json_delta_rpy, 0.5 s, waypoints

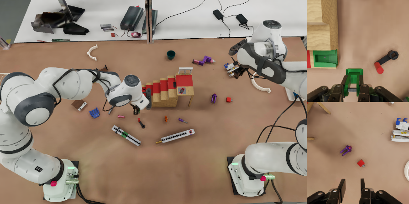R 452 -485 286, 0 0 -100, 59 -81 0, 31. L 356 93 75, 2 2 -100, -100 -1 -2, 24. Camera -157 -10 1206, 44 0 -90, -2 -100 -1

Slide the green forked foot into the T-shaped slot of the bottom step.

{"right": {"position": {"x": -0.5, "y": 0.8, "z": 0.5}, "rotation": {"roll": 0.0, "pitch": 0.0, "yaw": 0.1}}, "left": {"position": {"x": 7.3, "y": -30.2, "z": -20.0}, "rotation": {"roll": -0.2, "pitch": 1.1, "yaw": -0.3}, "grip": 0.00}}
